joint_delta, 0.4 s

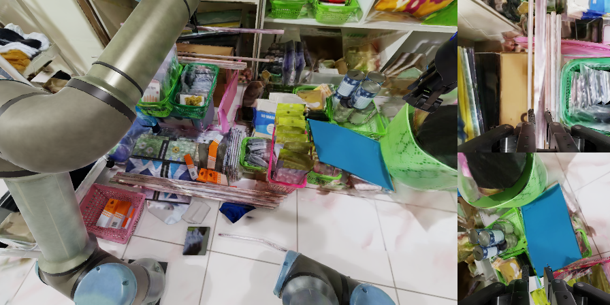R joints 69 -120 100 -101 -95 -81, 391 -338 485, 43 -26 -87, -74 45 -50, 20. L joints 71 -59 46 -100 -86 -101, 801 183 408, 37 -6 -93, -92 11 -38, 13. Camera 77 0 750, 51 6 -86, 7 -100 -3

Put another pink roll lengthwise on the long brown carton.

R500500500500500500501 L544645359445501543490
